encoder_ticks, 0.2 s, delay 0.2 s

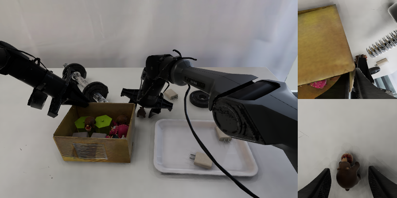R joints 30 149 -128 10 54 37, 504 10 20, 29 23 -93, -14 -95 -28, 49. L joints -1 126 -93 -52 67 -55, 458 183 95, 17 -66 -73, 96 -5 27, 6. Camera -8 -16 457, 80 1 -60, 0 -100 -1
2385,3741,591,2164,2661,2464,49,2042,3480,993,1458,2813,1421,6

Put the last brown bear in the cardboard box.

2390,3742,590,2157,2657,2468,37,2042,3480,993,1458,2813,1421,1
